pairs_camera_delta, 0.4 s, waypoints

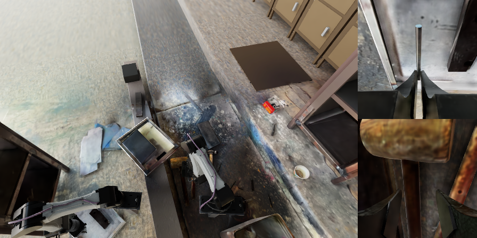R 46 360 1256, -34 -1 94, 94 4 34, 52. L -562 662 1088, -10 52 85, 62 -64 46, 5. Camera 1362, 0 -56 -83

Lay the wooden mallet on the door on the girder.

R: grip=+1 | L: position x=+18 y=+12 z=+17 rotation rx=+0.3 ry=+3.1 rz=-2.1 grip=-5
